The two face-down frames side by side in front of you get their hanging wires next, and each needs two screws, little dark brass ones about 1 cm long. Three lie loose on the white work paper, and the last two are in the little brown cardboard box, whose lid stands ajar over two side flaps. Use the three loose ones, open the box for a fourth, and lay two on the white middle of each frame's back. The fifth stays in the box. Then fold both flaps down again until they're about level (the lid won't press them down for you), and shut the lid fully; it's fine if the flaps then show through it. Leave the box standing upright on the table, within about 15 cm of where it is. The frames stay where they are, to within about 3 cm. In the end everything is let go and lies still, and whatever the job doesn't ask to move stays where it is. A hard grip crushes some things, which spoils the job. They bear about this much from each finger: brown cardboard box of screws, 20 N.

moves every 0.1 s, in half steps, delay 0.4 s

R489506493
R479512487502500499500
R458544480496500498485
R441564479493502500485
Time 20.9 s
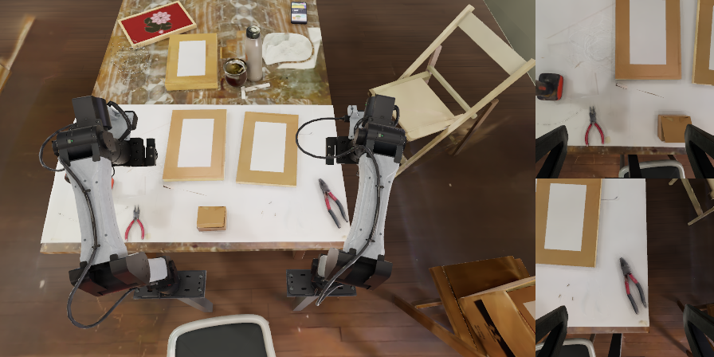C562 R554673363498588547600501503098 L416673359499588547600498505098

R428592475484504500480
R423610475479508500487
R420626475474510499480
R420632475471512498486
R419630476471512498480
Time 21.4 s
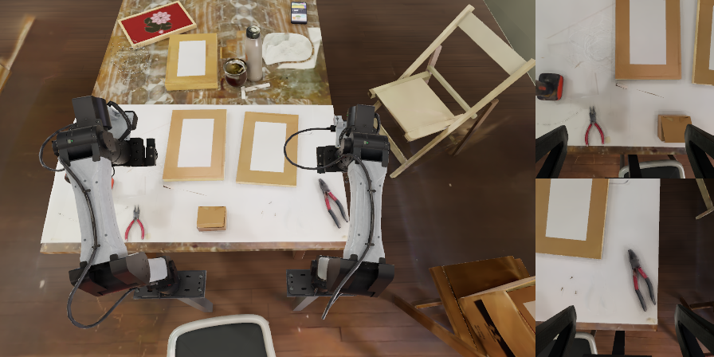C562 R544686360496592540600501507077 L416673359499588547600498505098

R416632475470512497486
R418626474473512497481
R419622473476512498487
R430604476478512499486
R439586475480510498492
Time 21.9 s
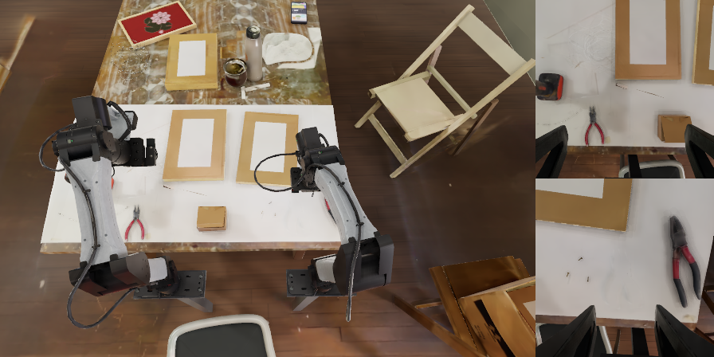C562 R525715355497598519600501509044 L416673359499588547600498505098

R454560481486510499493
R463546484489508502500
R477526488492506502500
R483514491495504503500
R487506494
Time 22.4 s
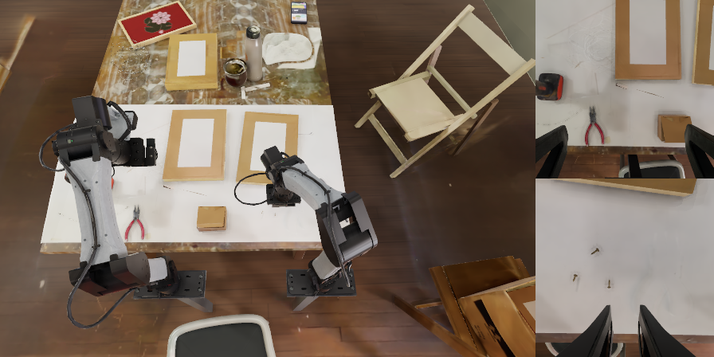C562 R512736350501600504600498507022 L416673359499588547600498505098

R488504495
R490504494
R490504494
R493502495
R495502499
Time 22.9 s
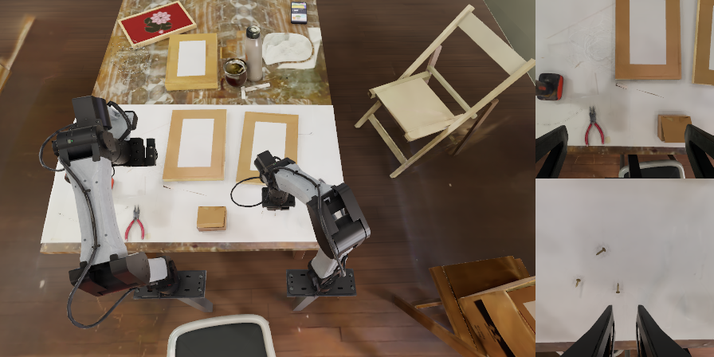C562 R510739349502600502600498504021 L416673359499588547600498505098

hold
hold
hold
hold
R498512501500502500500
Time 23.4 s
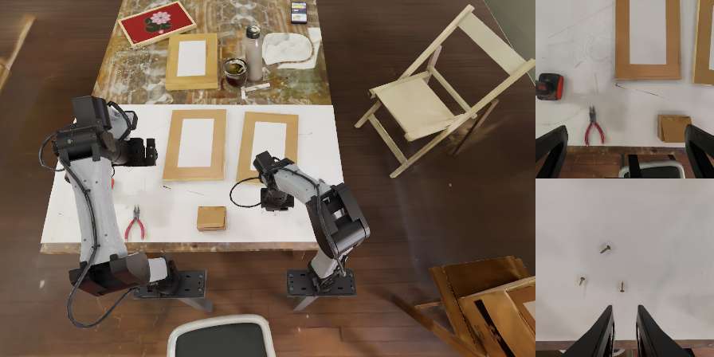C562 R509740349501600501600499504021 L416673359499588547600498505098

R497526499500504500500
R499542494
R499552491497506499500
R500544493497506499500
R502536492
R502518496
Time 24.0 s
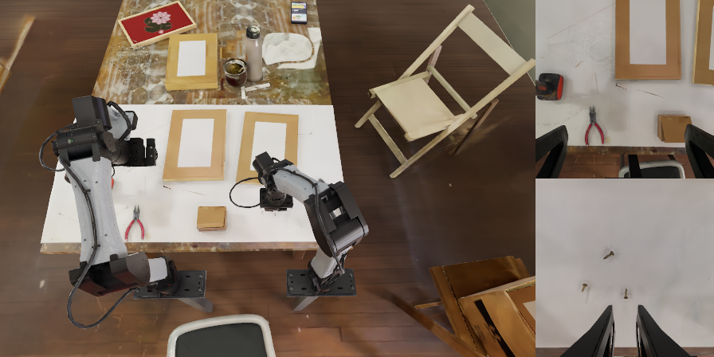C562 R508743350500600502600500503021 L416673359499588547600498505098

R502508496
R502504496
R502504496
R502504496
R502504496
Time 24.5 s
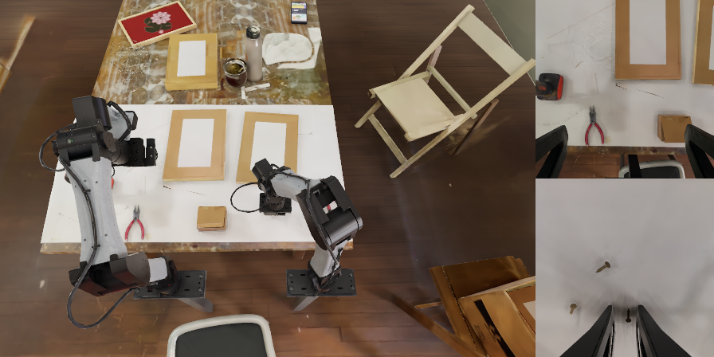C562 R508749349500600501600500500021 L416673359499588547600498505098

R502504496
R502504496
R502504496499500498479
R502504496499500498479
R502504496499500498495
R502504496
R502504496
R502504496
R495480507504500502498
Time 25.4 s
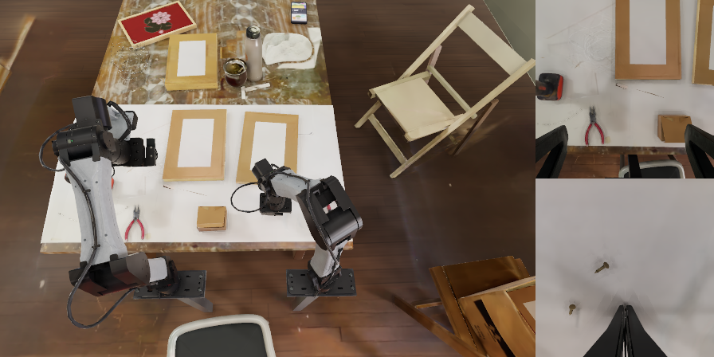C562 R508749349500600502600500500003 L416673359499588547600498505098

R488456519510500506498
R488444516507500505498
R490430515507500505498
R493440516507500505498
R497456511506500503498
R497468511
R493468516507500505498
R491468517507500505498
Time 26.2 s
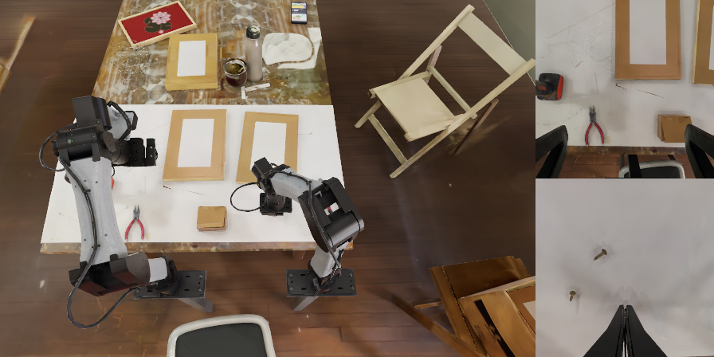C562 R508745347501600499600499500003 L416673359499588547600498505098

R492468518507500505498
R490468519510500506498
R490468522510500506498
R492474518507500505498
R495482512506500503498
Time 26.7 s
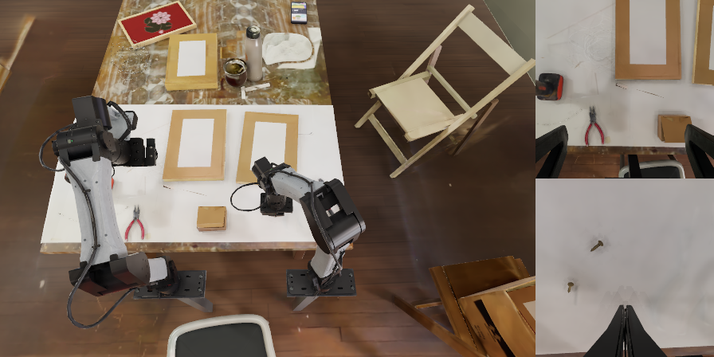C562 R509745346503600497600497500003 L416673359499588547600498505098

R500494504
hold
hold
hold
hold
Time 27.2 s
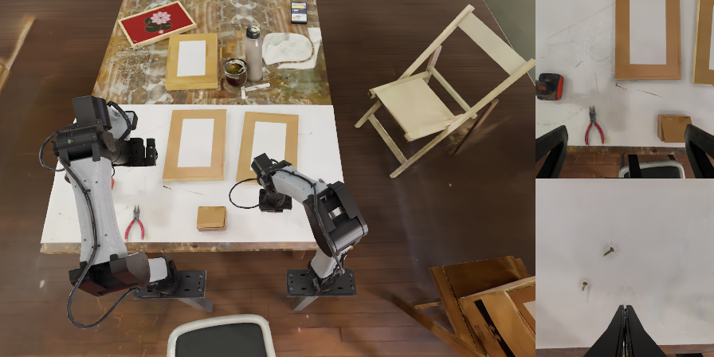C562 R508741349500600502600500500003 L416673359499588547600498505098

R483490519504500502498
R465476539510500508498
R433466564514498513498
R411470573514498513498
R390476578513498514498
R382478580511498515498
R377478588515500517498
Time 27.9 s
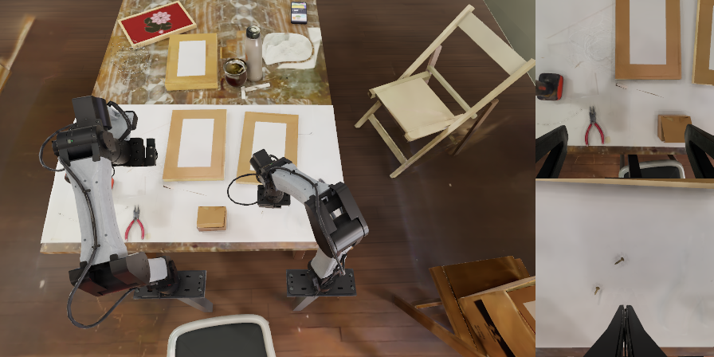C562 R503736355496600509600504501003 L416673359499588547600498505098

R374478590515500517498
R372490591515500517498
R372500593515500517498
R372514593515500517498
R373520592515500517498
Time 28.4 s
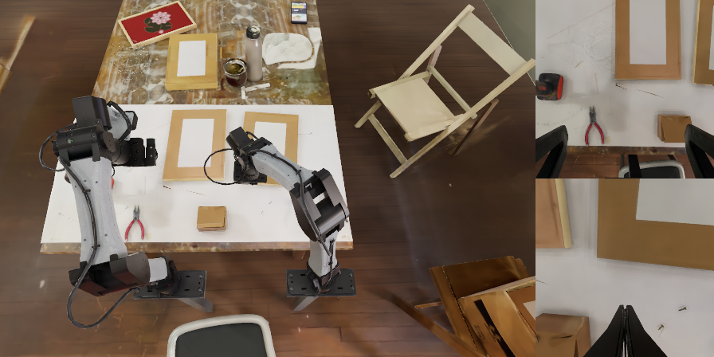C562 R480727374484596522599515505003 L416673359499588547600498505098

R385534581513498514498
R397544569510498513498
R417570556507500508498
R429594546503500505498
R451614526
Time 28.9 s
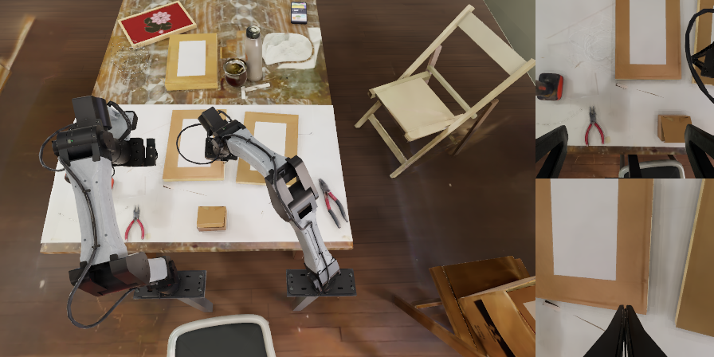C562 R454724396471589535596527510003 L416673359499588547600498505098

R465622511494500497498
R488618491488500491498
R501612481487500489498
R492552491496500498498
R487508498501500502498
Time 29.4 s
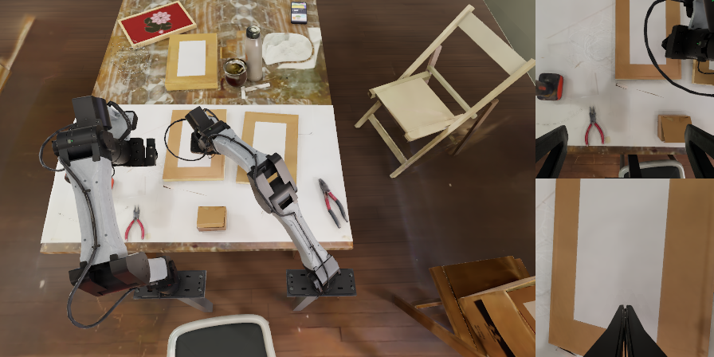C562 R442737405466586539594532512003 L416673359499588547600498505098

R489506497501500502516
R490506494500500500516
R490508494500500500511
R490508494
R490508494
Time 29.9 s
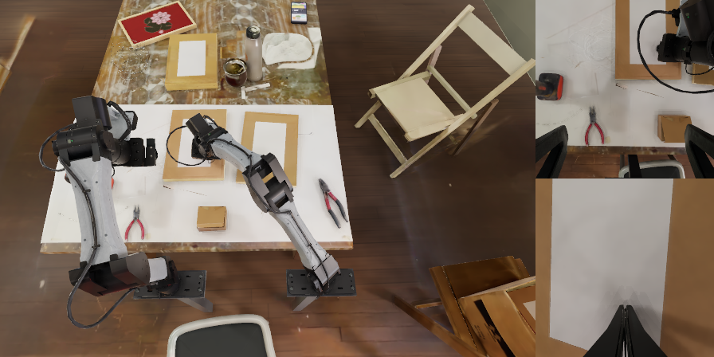C562 R441743406467587537595531511006 L416673359499588547600498505098

R490508494
R487478498502500503500
R487448505506500506500
R510424494500508504500
R534410478495516503500
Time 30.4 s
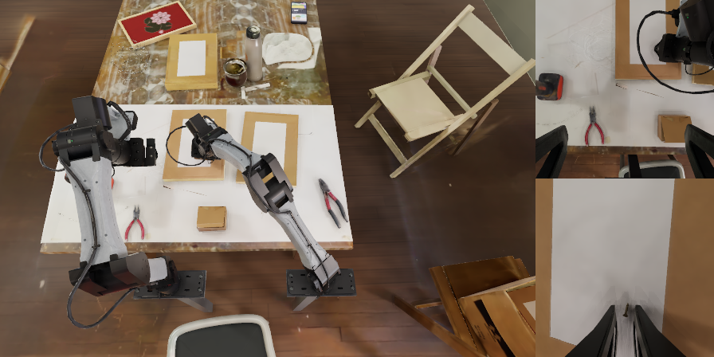C562 R441743405467587537594531512017 L416673359499588547600498505098

R574416452487534501500
R607432433481550499500
R632460421475560496500
R644480421471566494500
R648492421470568492500
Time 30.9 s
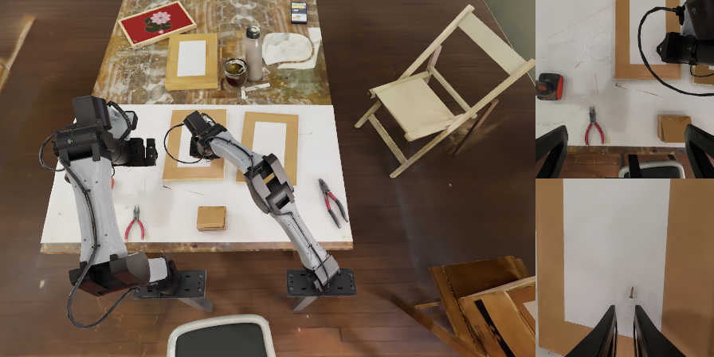C562 R444734401469588535595532505017 L416673359499588547600498505098

R651492426471568494500
R651494426475566494500
R647498423476562495500
R642512422475562494500
R638526419473562493500
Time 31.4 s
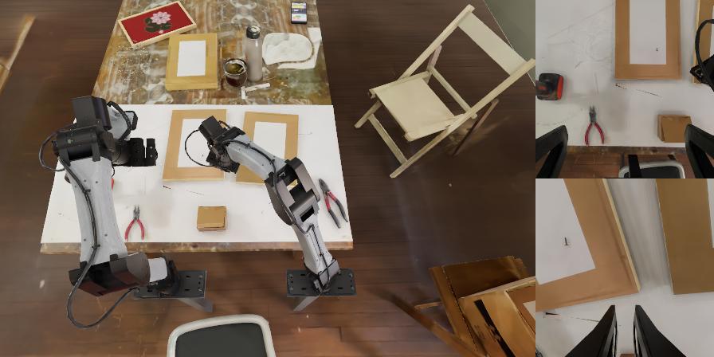C562 R469728381484596525591524466017 L416673359499588547600498505098

R613552432471558494500
R590570443471554494500
R563568457473542493500
R544556465478532494500
R526538478486520496500
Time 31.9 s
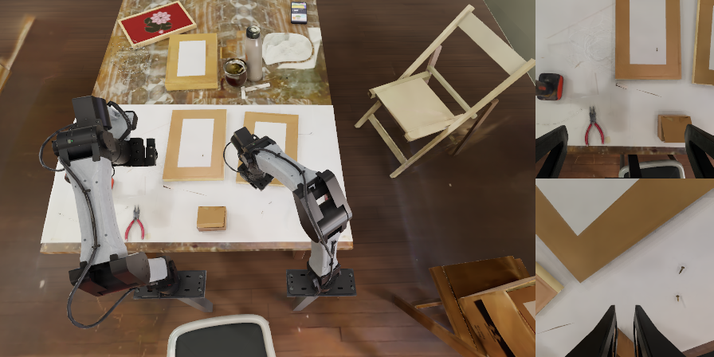C562 R496730365496599513572512431017 L416673359499588547600498505098

R521534481488512495500
R518526487489508497500
R516526488491506496500
R516526488491506496500
R516526488491504496500
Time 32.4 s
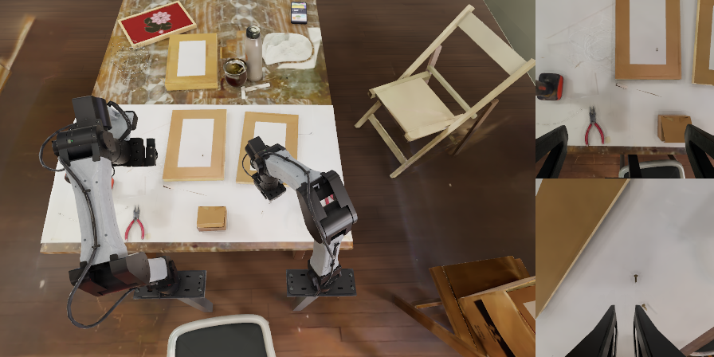C562 R503737360500600505558504419017 L416673359499588547600498505098

R513520490492504498500
R509510495
R503504498
hold
hold
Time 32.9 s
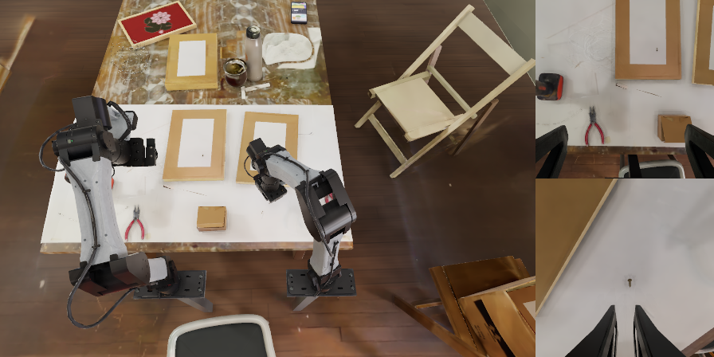C562 R504740359501600501557500417017 L416673359499588547600498505098

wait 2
R500514500500496500500
R502528499500492500500
R502542496499490498500
R504550495497486499500
R504544495497488499500
R504534495497490499500
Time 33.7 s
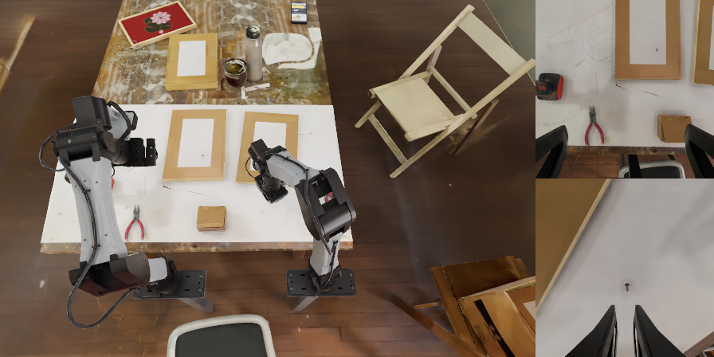C562 R504742359500600501556501417017 L416673359499588547600498505098

R501516497499492498500
R499508498500494500500
R499508498
R499508498
R499508498
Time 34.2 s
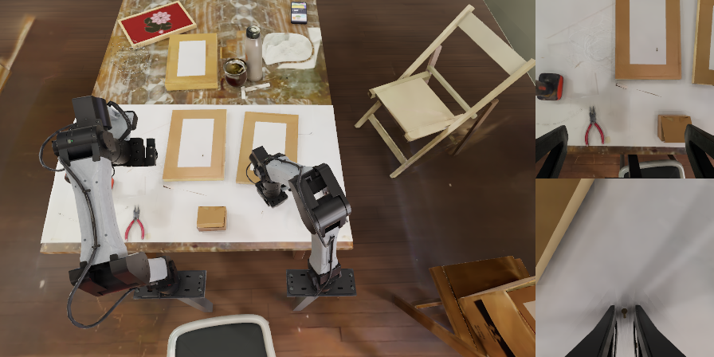C562 R505749358501600500559500419017 L416673359499588547600498505098

R499508498
R499508498
R499508498
R499508498500494500482
R499508498500494500482
R500508500
R501508497
R501508497
R501508497
R494482510505498501498
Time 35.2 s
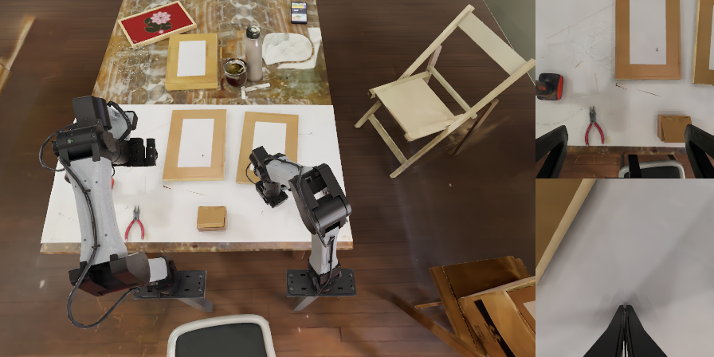C562 R505749359500600500560500420003 L416673359499588547600498505098

R487458521510498506498
R489446518509498504498
R490434515506498503498
R495442507505498501498
R496454505505498501498
R497464506505498501498
R493466511506498503498
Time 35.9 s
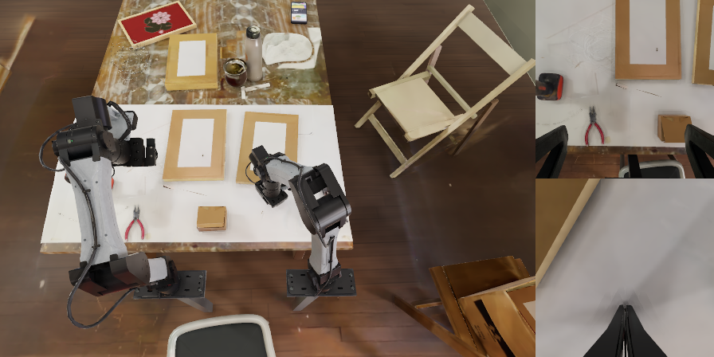C562 R505748358501600499560498420003 L416673359499588547600498505098

R491466512507498505498
R490466515507498505498
R492466514509498504498
R490466515509498504498
R492470514509498504498
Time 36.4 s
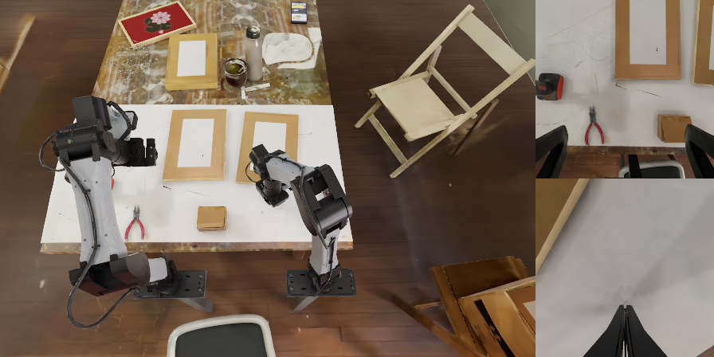C562 R506746357502600497560496420003 L416673359499588547600498505098

R493480511506498503498
R498490504
hold
hold
hold
hold
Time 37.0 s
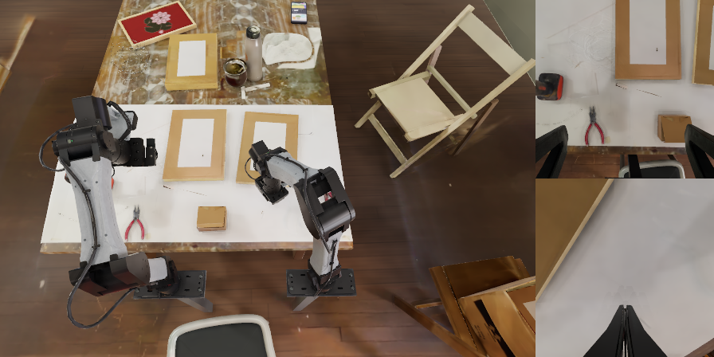C562 R505742359500600501560500420003 L416673359499588547600498505098

R493480516504498502498
R487460533506498503498
R481448567506492503498
R482450589504488502498
R483480618500482500498
R483514630495478496498
R482536628494476494498
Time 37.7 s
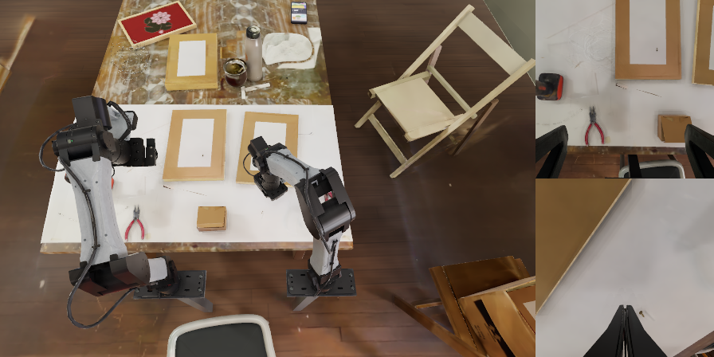C562 R503735363499600503562504421003 L416673359499588547600498505098

R483542621494476494498
R489562597493478495498
R493586576490482494498
R503604540486486492498
R506612518484490493498
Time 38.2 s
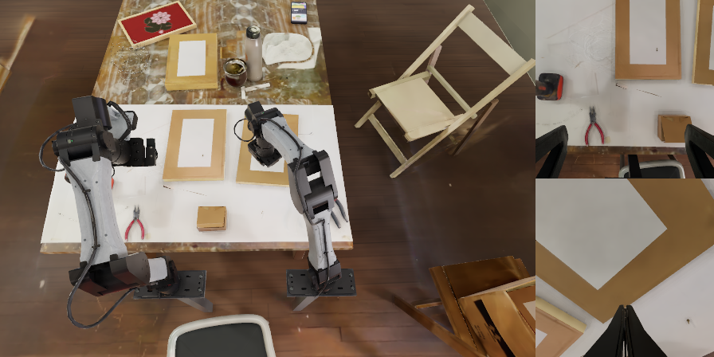C562 R498729391498600506570506429003 L416673359499588547600498505098

R512604493484494493498
R515596482484498493498
R511554487491500496498
R508524498496502498498
R505518501497502499516
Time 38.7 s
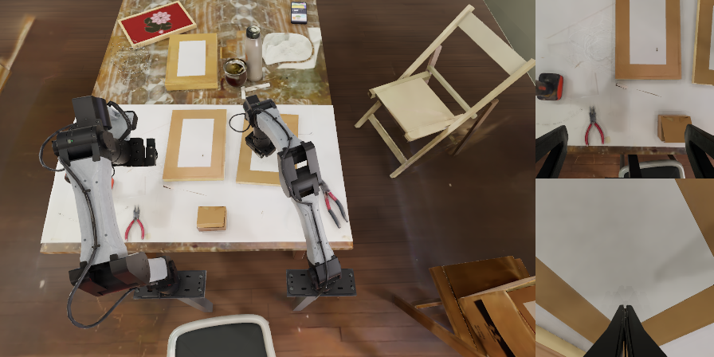C562 R496742401500600502576501435003 L416673359499588547600498505098

R504518502497502499516
R504518502497502499511
R504518502
R505520501
R505520501
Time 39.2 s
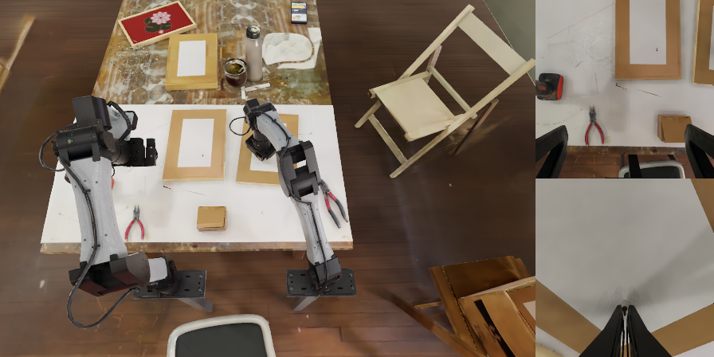C562 R497744400500600501577501436017 L416673359499588547600498505098

R503498505500502500500
R501476509503500501500
R498446489
R501424467502496499500
R500432421503492501500
R498440385506486503500
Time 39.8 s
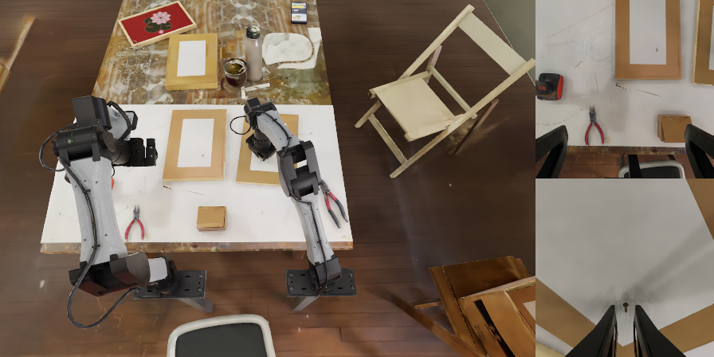C562 R497742402499600503576502435017 L416673359499588547600498505098

R490468355506482503500
R486494341503478501500
R491516341500478500500
R495526348497480499500
R496524370497484499500
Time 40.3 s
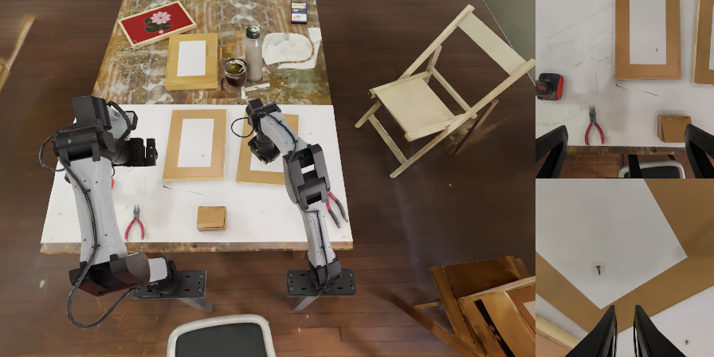C562 R499733386499600504579503438017 L416673359499588547600498505098

R497522391498488501500
R499524419497494499500
R504526435493496495500
R504520459495500496500
R501510474
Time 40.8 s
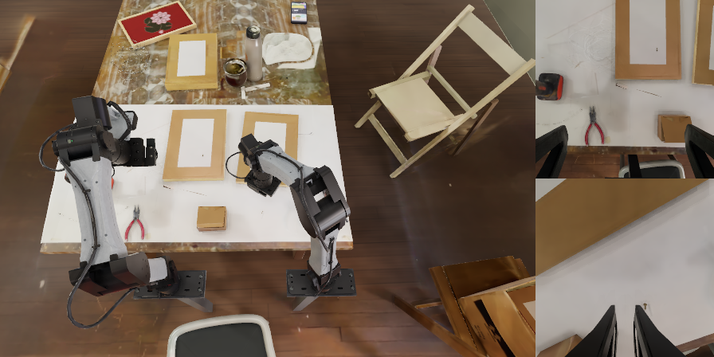C562 R497737358499600503587503451017 L416673359499588547600498505098

R500504484
R499502487
R499502487
R498502485
R500500488
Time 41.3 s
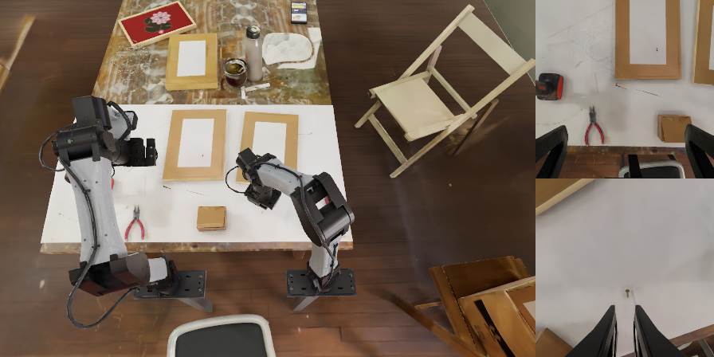C562 R498740352501600500588500452017 L416673359499588547600498505098

R499498494
hold
hold
hold
hold
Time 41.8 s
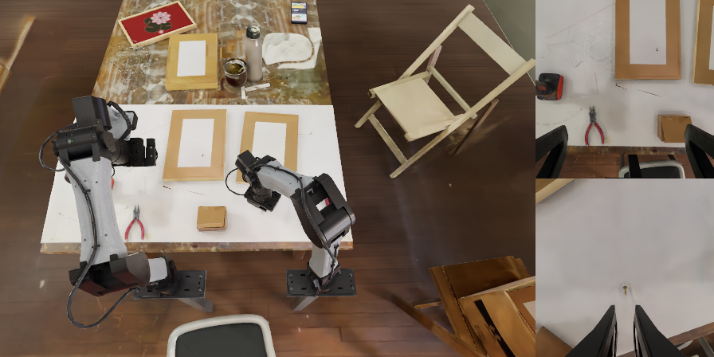C562 R498741350500600500588500452017 L416673359499588547600498505098

hold
R501522497496496498500
R502542492495492496500
R503556489494490494500
R505566485492486493500
R504554491494488494500
R504538495496490498500
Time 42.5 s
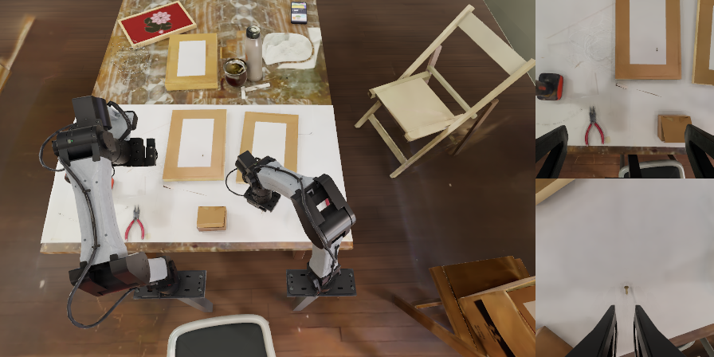C562 R497742351499600502588502452017 L416673359499588547600498505098

R504526495496494498500
R506522494495494496500
R506518494494496494500
R506518494495496496500
R506518494495496496500
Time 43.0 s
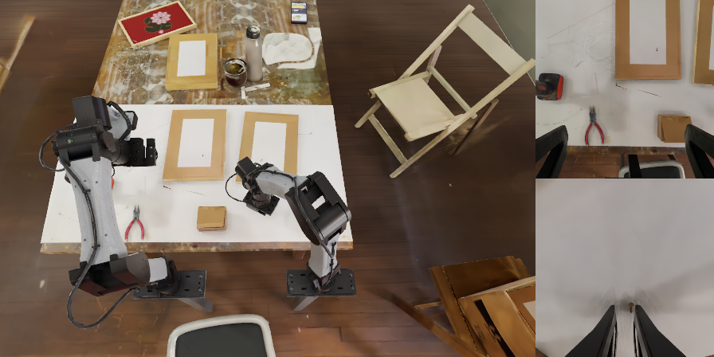C562 R496748350498600503589503455017 L416673359499588547600498505098

R506518494495496496500
R504514495495496496500
R503510498
R503508498496498498482
R503508498496498498482
R502508499
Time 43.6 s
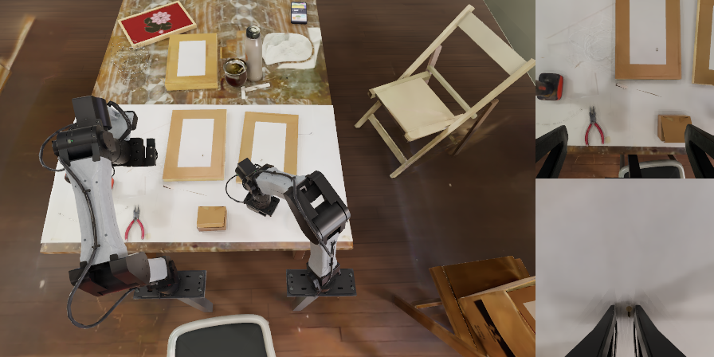C562 R497749350499600502590502456017 L416673359499588547600498505098

R502508499
R502508499
R502508499
R494484510503500501498
R486458520507500505498
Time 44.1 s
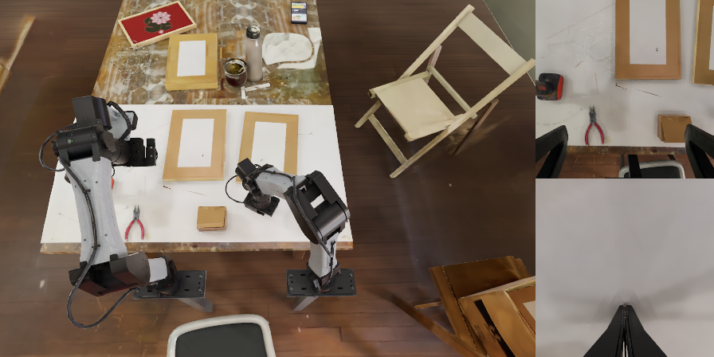C562 R497749350500600501590501457003 L416673359499588547600498505098

R486446520507500505498
R488438516506500506498
R495450507504500502498
R499464503501500502498
R498474504
R493474508505500504498
R491474512506500506498
R491474512506500506498
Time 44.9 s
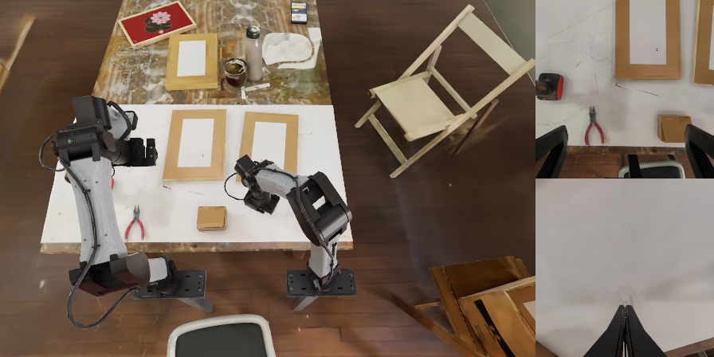C562 R498745349502600499590498457003 L416673359499588547600498505098

R491474512506500506498
R492474514507500505498
R492478514507500505498
R494484510
R499494503
hold
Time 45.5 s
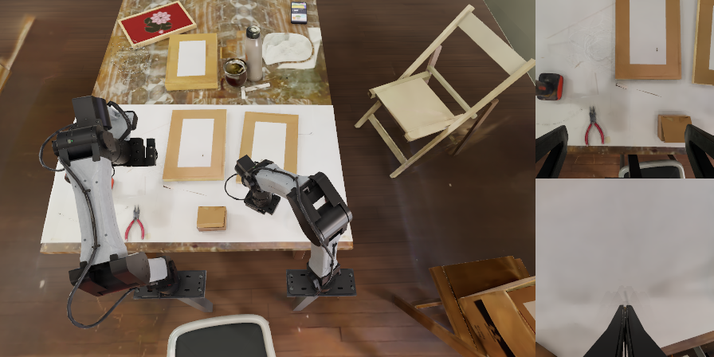C562 R498744349502600499590498457003 L416673359499588547600498505098

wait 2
R496490521501498502498
R494478541505498504498
R499472574506492503498
R517478589502488499498
R531486612497484495498
